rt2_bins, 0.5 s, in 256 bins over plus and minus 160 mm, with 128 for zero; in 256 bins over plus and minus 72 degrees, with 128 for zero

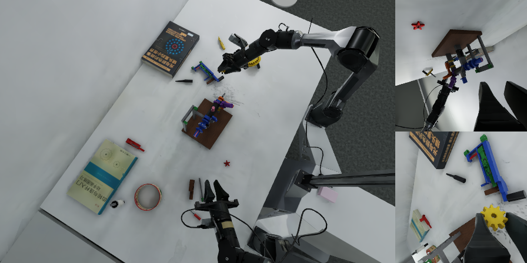R 463 -233 110, 53 39 -75, -60 -46 -66, 32. L 281 214 179, 60 -65 -47, 80 48 36, 26. Camera 321 237 876, 13 -22 -97, -87 -49 0

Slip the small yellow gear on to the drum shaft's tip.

0 84 166 132 153 149 102 198 128 128 128 128 128 128 184
